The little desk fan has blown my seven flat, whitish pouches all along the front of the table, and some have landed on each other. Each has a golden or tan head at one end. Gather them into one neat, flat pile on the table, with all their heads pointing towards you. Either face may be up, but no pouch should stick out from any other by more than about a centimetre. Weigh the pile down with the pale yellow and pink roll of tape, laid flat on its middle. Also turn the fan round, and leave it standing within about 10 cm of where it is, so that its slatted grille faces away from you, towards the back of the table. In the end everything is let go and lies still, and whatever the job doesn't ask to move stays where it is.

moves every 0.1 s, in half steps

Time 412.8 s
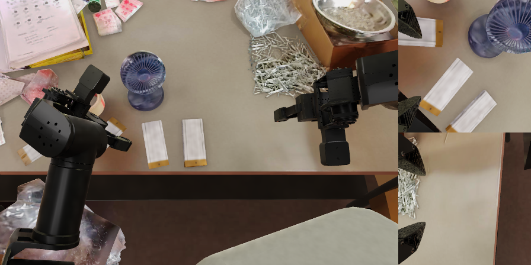C563 R565676350497594534400500491077e628591279 L450688343533591525577489437092e437642251

L492534521473514529500e490438577
L460526514475508532500e491436567
L433516509477500534500e492438558
L419504506481496532500e493442548
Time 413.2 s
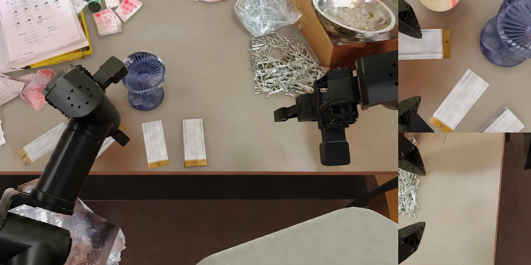C563 R565676350497594534400500491077e628591279 L442693345513599507576494435092e436630264

L419496502485494527500e492452535
L432492499490494521500e493464525
L456492500495496514500e496478516
L482496500497498506500e499490506
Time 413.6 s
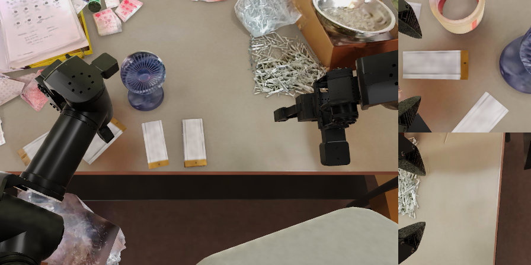C563 R565676350497594534400500491077e628591279 L430692345500600500579500438092e435624269

L496500500
hold
hold
hold
L502508504500500500493
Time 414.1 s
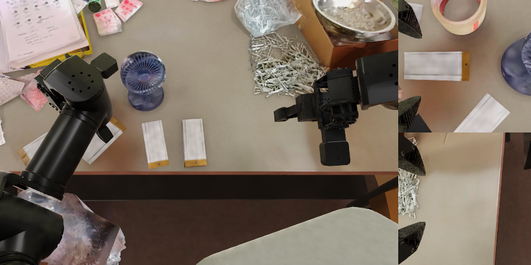C563 R565676350497594534400500491077e628591279 L430692345500600500579500439092e435623269

L501518506500500500493
L503522506500500500489
L504522504500500500492
L504514500500500498495
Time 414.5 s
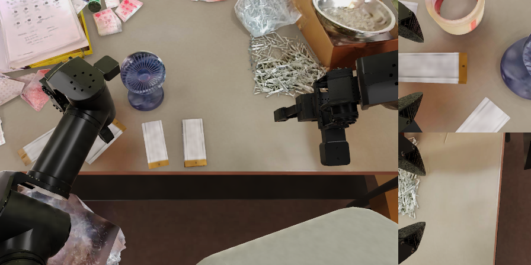C563 R565676350497594534400500491077e628591279 L430696346500600500579500439081e437624270

L504514500500500498494
L502516502e500494504
L504516500e500492504
L494510501
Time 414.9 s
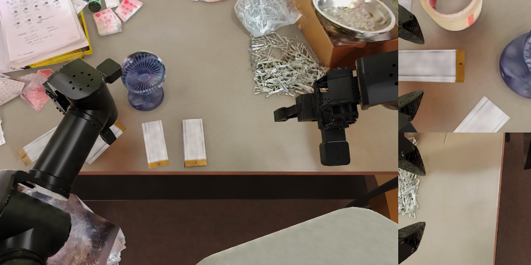C563 R565676350497594534400500491077e628591279 L431699346500600500579500438077e437623270

L494512501
L500512500
L504512500
L502512500
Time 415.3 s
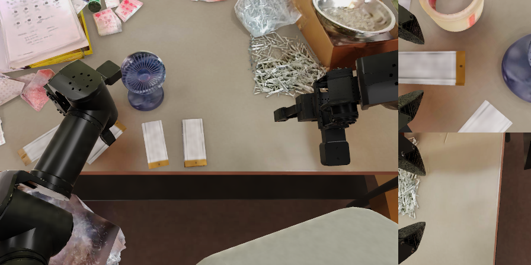C563 R565676350497594534400500491077e628591279 L430701347500600500579500439076e438624270

L502510500
L502510498
L502508498
L502510500
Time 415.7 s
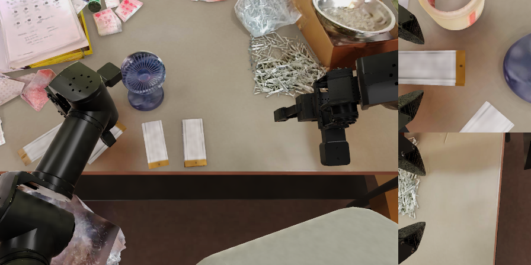C563 R565676350497594534400500491077e628591279 L430702346500600500579500439076e439624270

L502508502
L504508500
L502508500
L502510500
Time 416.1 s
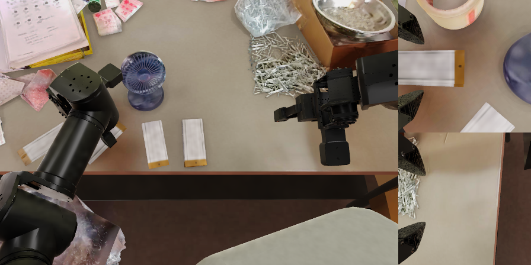C563 R565676350497594534400500491077e628591279 L430704347500600500579500439076e439624270

L502508498
L504508498
L504508500
L502504500500500500485
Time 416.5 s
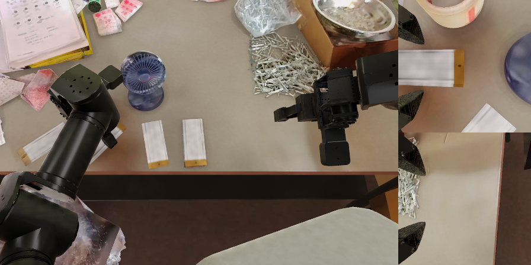C563 R565676350497594534400500491077e628591279 L430705347500600500579500439075e440625271

L502502500500498500485
L502502500500500500478
L500502500500500500484
L500504498500500500479
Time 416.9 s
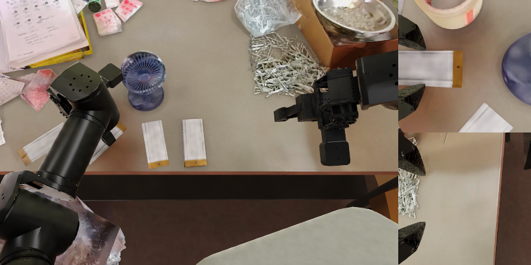C563 R565676350497594534400500491077e628591279 L430704347500600501579500439057e440624271

L498506496498500502484
L498506496498500502485
L498506496500500500485
L498506496500500500485
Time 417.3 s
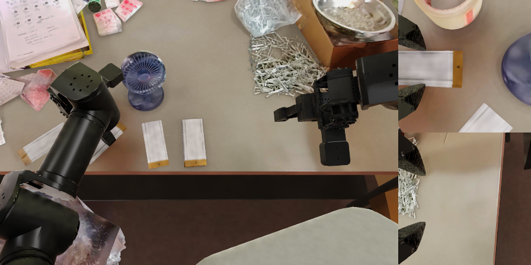C563 R565676350497594534400500491077e628591279 L430704347500600501579500439057e440624271

L499506494
L499506494
L499506494
L499506494
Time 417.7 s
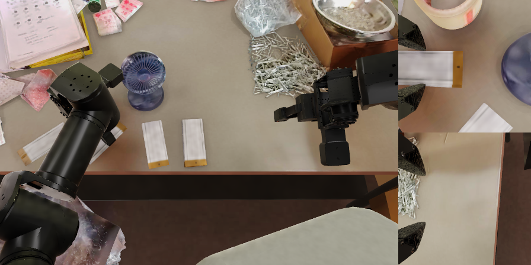C563 R565676350497594534400500491077e628591279 L430704347500600501579501439057e440624271

L499506494
L499506494
L499506494
L499506494
L499506494
L499506494
L499496494
L499484494
L498476500
L498472504
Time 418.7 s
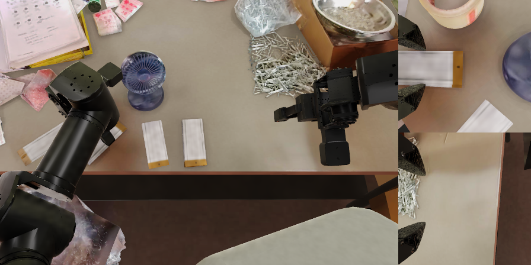C563 R565676350497594534400500491077e628591279 L431701346500600500579500439057e439624270

L498472504
L496474502
L496474502
L498474502
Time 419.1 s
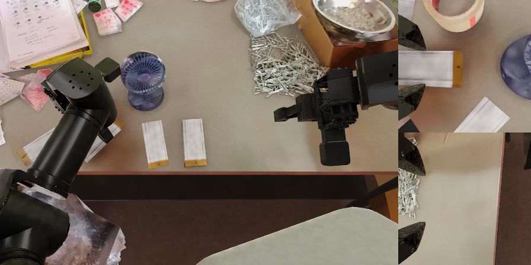C563 R565676350497594534400500491077e628591279 L431697346500600500579500439057e436623270

L502480502502508500490
L504486500502516500490
L509490495502524498490e460494482
L511492493504530496490e452494475
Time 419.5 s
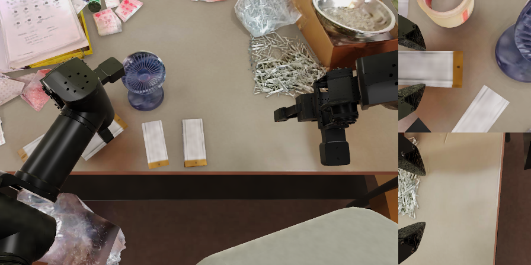C563 R565676350497594534400500491077e628591279 L433694346502600501570499429057e431622268

L507488495506534499490
L513490493504536496490
L515492491503536494490
L513492493503536494490
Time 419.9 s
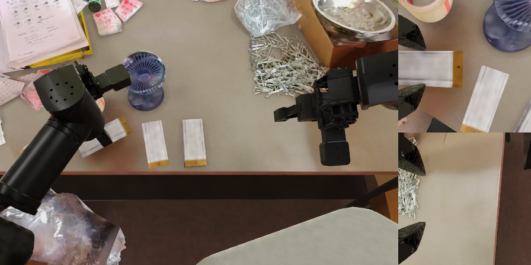C563 R565676350497594534400500491077e628591279 L436693344506600503549500413057e424622262

L505494494502520498490
L504494496502518498490e475486489
L511494495502526496490e473482487
L500492496502520498490
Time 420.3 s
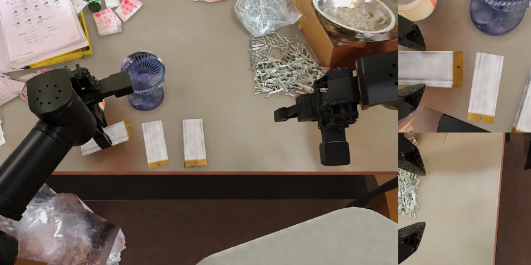C563 R565676350497594534400500491077e628591279 L438692343509600503534500406057e419620260

L504494496502518496490
L508494497502522496490
L506494497502522496490
L502494498500512498490
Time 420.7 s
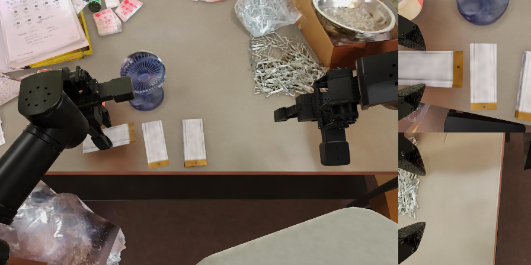C563 R565676350497594534400500491077e628591279 L440691342513599502520500402057e417620258

L500496498500510498490
L504496498500516498490
L502496498502516498490e488484499
L502494498502514498490e488482499
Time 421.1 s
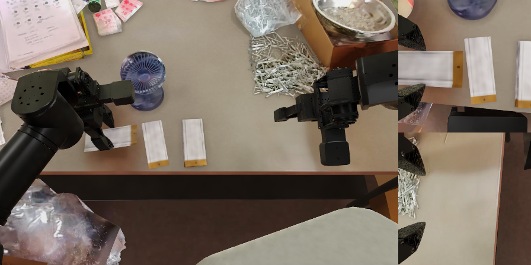C563 R565676350497594534400500491077e628591279 L442691342515599501509500400057e416618258

L498494498500512500490
L504496498500512498490
L504498498500512498490
L502498498500514498490
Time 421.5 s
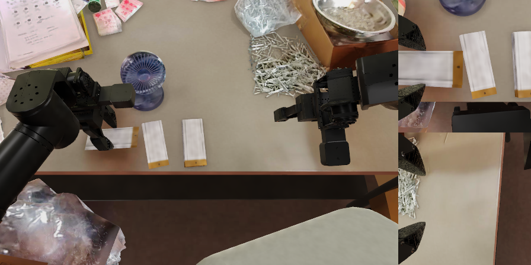C563 R565676350497594534400500491077e628591279 L443690341516599500499500400057e415617258

L502496496500514498490
L500496496500512498490
L502498496498514498490
L502498498498514500490
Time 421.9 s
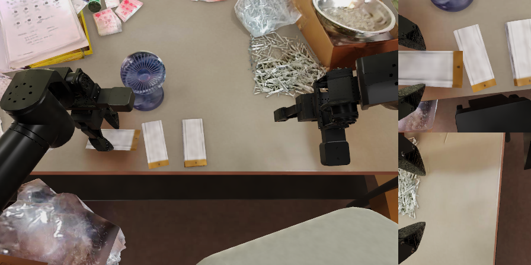C563 R565676350497594534400500491077e628591279 L444690340518598498489500401057e414616258

L504498498500514498490
L504498500500508498490e496488504
L498500502e496488504
L494498501
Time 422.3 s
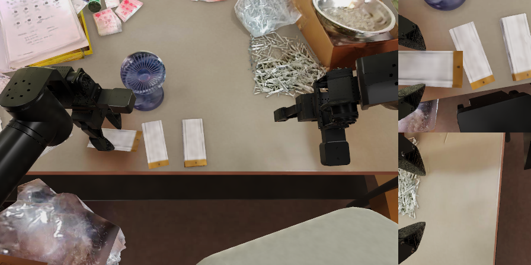C563 R565676350497594534400500491077e628591279 L445690340519598497484500401057e414615259

hold
hold
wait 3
L510500505502506502490e502498504
L534498520510522505490e511494515
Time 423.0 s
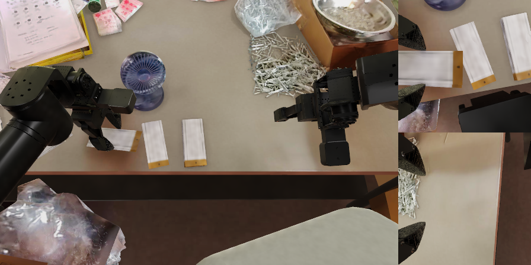C563 R565676350497594534400500491077e628591279 L446690341517598498480501402057e415614260

L571496535517544508490e523486530
L604496541523562512490e534478546
L623494536524574517490e541468552
L631494519524584519490e545460555
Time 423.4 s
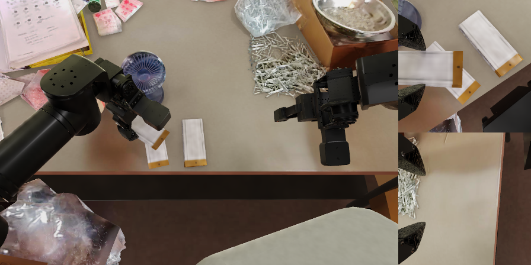C563 R565676350497594534400500491077e628591279 L467689349510599509437513423057e421609268

L622498502520588518490e547452553
L600504484514586521490e547446549
L567508473508578523490e544446543
L537510468504566522490e537450534
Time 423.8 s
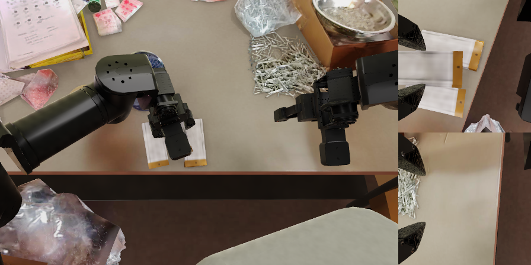C563 R565676350497594534400500491077e628591279 L486690345504599514404507473057e430599277

L513508473500548518490e528460523
L502504482499528512490e519476514
L498502496501510506490e508490505
hold
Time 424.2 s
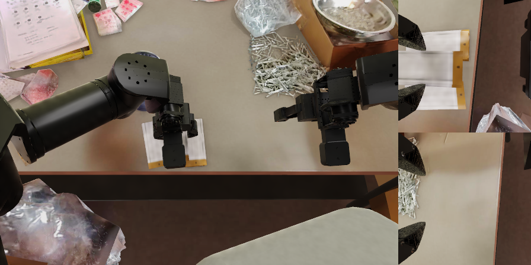C563 R565676350497594534400500491077e628591279 L487691342499599514400500490057e433594280

hold
hold
hold
L510502501
L518504502
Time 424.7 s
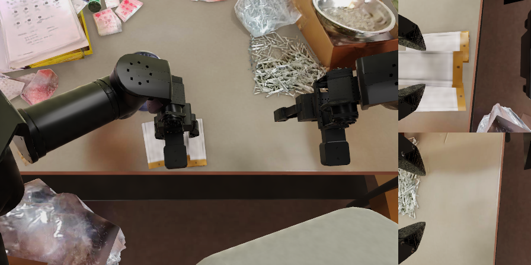C563 R565676350497594534400500491077e628591279 L488691342499599514400500491057e434594280

L522506500
L520508498
L520508498
L520508500
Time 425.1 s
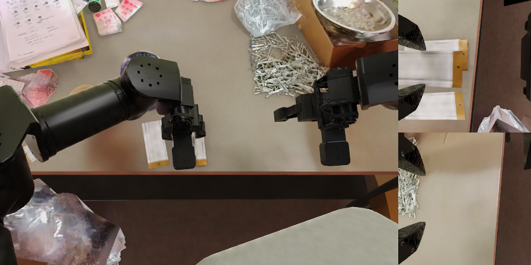C563 R565676350497594534400500491077e628591279 L492692342499599514400500491057e436595281

L520508500
L520510500
L520510500
L520510500
